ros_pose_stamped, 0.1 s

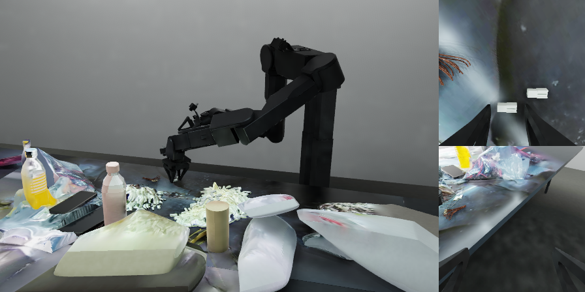R 437 -236 126, 92 -2 -39, -1 -100 2, 99. L 544 -3 13, 4 -13 -99, -94 -34 1, 39. Camera 1005 1739 811, -33 -88 -34, -94 35 0
right_pose: {position: {x: 0.4371, y: -0.2360, z: 0.1262}, orientation: {x: 0.834, y: 0.000, z: 0.551, w: 0.010}}
right_gripper: {position: 0.0994}
left_pose: {position: {x: 0.5437, y: -0.0026, z: 0.0128}, orientation: {x: 0.816, y: -0.574, z: 0.056, w: 0.043}}
left_gripper: {position: 0.0387}

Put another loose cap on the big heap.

right_pose: {position: {x: 0.4371, y: -0.2337, z: 0.1251}, orientation: {x: 0.835, y: 0.000, z: 0.551, w: 0.010}}
left_pose: {position: {x: 0.5439, y: -0.0028, z: 0.0128}, orientation: {x: 0.816, y: -0.574, z: 0.056, w: 0.043}}
left_gripper: {position: 0.0377}
